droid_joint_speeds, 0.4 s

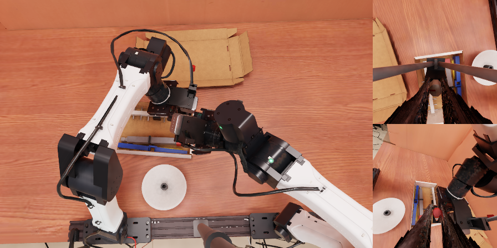R joints 44 69 57 -18 -16 -35, 247 49 281, 42 79 -45, 88 -24 40, 13. L joints -20 111 98 -76 21 84, 330 64 160, -11 -35 -93, -97 25 2, 20. Camera 38 30 885, 33 0 -95, -3 -100 -1

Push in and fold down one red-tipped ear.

[-0.12, 0.11, -0.27, 0.36, -0.14, -0.09, 0.90, 0.01, 0.01, 0.00, 0.00, 0.00, 0.01, 1.00]
